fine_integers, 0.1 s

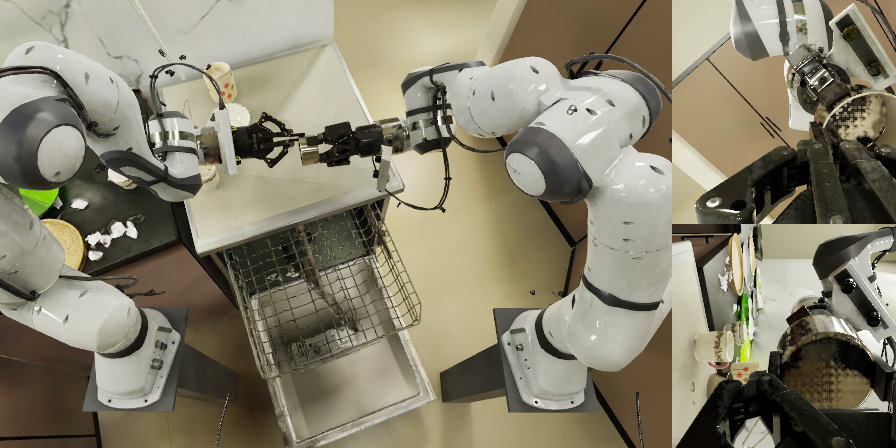R 399 76 198, -21 98 0, 0 0 100, 67. L 423 99 218, 16 -99 -4, -78 -10 -62, 7. Camera -191 17 1051, 42 0 -91, 0 -100 0
39888,7634,19750,2247,-21105,-21158,6747,42272,9859,21847,9993,-16958,17572,665

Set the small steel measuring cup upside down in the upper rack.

39827,7731,19654,2238,-21108,-21145,2772,42243,9826,21888,9984,-16951,17566,2558
